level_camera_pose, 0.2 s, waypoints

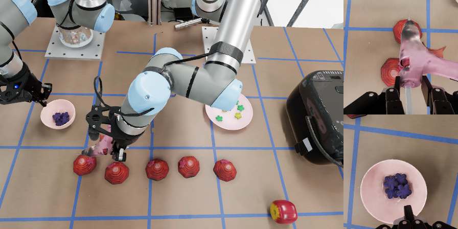R -399 682 414, 8 100 0, -98 8 -20, 0. L -126 638 240, -36 93 -2, -5 1 100, 32. Camera 802, 6 87 49, 100 -7 0
R400671353508600500402508480000 L468659310464593498495501600032

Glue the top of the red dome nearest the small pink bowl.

R395670358499600500402499479000 L469659310464593498495501600000
